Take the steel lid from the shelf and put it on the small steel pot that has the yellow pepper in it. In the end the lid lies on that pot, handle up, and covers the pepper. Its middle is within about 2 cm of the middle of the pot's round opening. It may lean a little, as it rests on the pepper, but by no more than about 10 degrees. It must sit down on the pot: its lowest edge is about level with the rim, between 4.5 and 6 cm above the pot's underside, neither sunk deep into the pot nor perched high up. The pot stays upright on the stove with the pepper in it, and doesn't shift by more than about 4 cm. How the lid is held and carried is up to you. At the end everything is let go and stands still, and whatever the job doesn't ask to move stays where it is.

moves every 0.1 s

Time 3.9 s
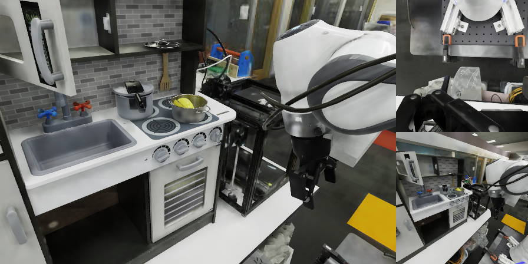C529 R572593353537593494428524435087e641506285

R493493508502500502463
R485487516504500505463
R472475531508500509466
R463466543511500513477
R457460552513501514487
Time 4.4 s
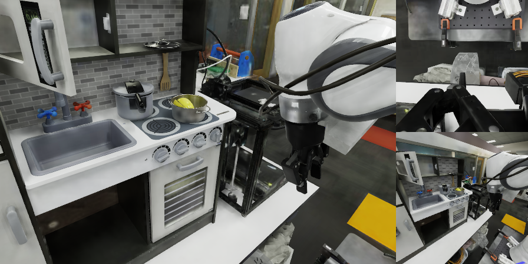C529 R565587359528596501426522437051e640506286

R456458555513501515500
R455458556513500514500
R454458557513500514500
R454458557513500514500
R454458557513499514500
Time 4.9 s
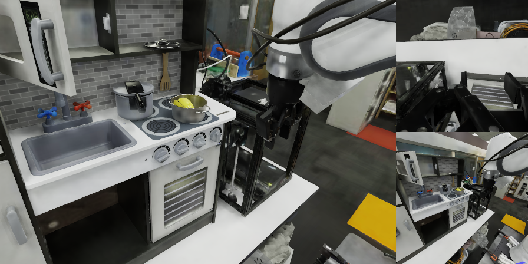C529 R549572377509598517422517440050e636503289

R454458557513499514500
R455458557513499514500
R455458557513499514500
R455458557513499514500
R454458557513498514500
